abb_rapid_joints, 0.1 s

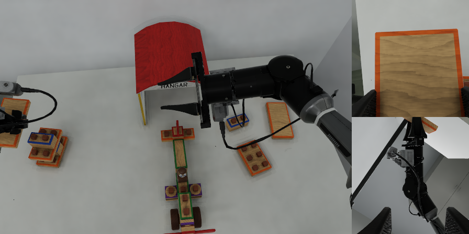R joints 14 100 -83 82 68 45, 344 18 325, 9 97 -21, -83 -4 -56, 44. L joints 21 95 -71 -24 39 48, 416 407 182, 58 0 -82, -15 -98 -10, 63. Camera 31 36 772, 50 -6 -86, -11 -99 0
T_ROB_R: MoveAbsJ [14.0,100.3,-82.7,82.0,67.8,45.4], vmax, fine, tool0;
T_ROB_R: g_MoveTo 43.9;
T_ROB_L: MoveAbsJ [21.1,94.6,-71.4,-24.0,39.1,48.1], vmax, fine, tool0;
T_ROB_L: g_MoveTo 63.1;

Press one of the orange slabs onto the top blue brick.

T_ROB_R: g_MoveTo 45.1;
T_ROB_L: MoveAbsJ [23.1,91.1,-63.3,-28.4,40.6,54.2], vmax, fine, tool0;
T_ROB_L: g_MoveTo 22.5;
